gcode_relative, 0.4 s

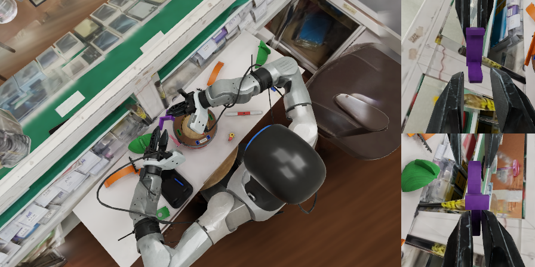R 312 66 237, 44 77 -46, 46 25 85, 7. L 291 122 231, 63 -77 -13, -47 -25 -85, 22. Camera 82 155 919, 18 -16 -97, -67 -74 0

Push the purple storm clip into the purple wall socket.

T1 G91 G1 X0.0 Y0.0 Z0.0 A0.0 B0.0 C0.0 S0.0
T2 G91 G1 X-1.7 Y1.8 Z0.5 A0.0 B0.0 C0.0 S20.8
